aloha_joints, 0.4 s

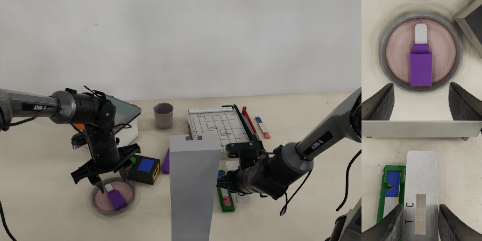R joints 47 90 -19 73 -29 -33, 254 -178 5, 63 1 -78, 1 -100 0, 34. L joints -34 95 -54 0 53 -62, 242 151 50, 1 -1 -100, 51 -86 1, 52. Camera -227 20 603, 78 -7 -62, -9 -100 0
[-0.588, 1.650, -0.945, 0.005, 0.920, -1.082, 0.53, 0.823, 1.577, -0.325, 1.280, -0.499, -0.581, 0.34]

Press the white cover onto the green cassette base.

[-0.588, 1.650, -0.945, 0.005, 0.920, -1.082, 0.53, 0.834, 1.578, -0.326, 1.300, -0.493, -0.589, 0.00]
